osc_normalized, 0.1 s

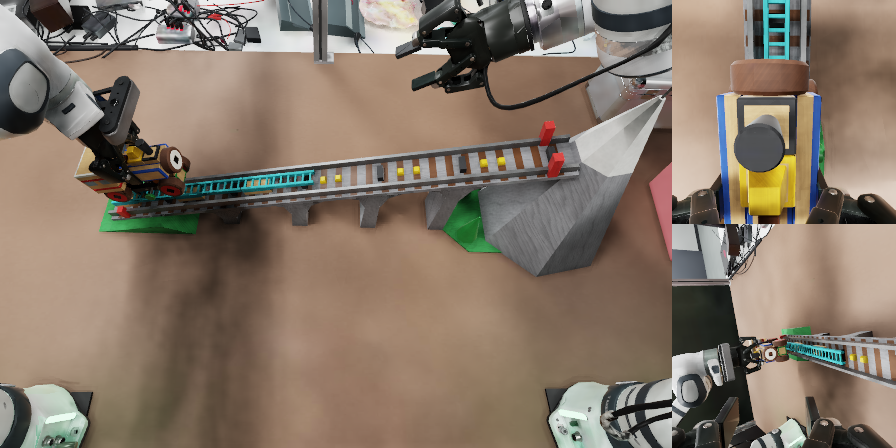R 482 -131 415, 6 84 -55, -15 -53 -83, 58. L 466 374 166, -1 -24 -97, -100 2 0, 64. Camera -1 -5 847, 45 -3 -89, 0 -100 3

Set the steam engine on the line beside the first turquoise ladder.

[0.000, 0.000, 0.000, 0.000, 0.000, 0.000, -0.31, 0.000, -0.009, -0.035, 0.000, 0.000, 0.000, 0.46]
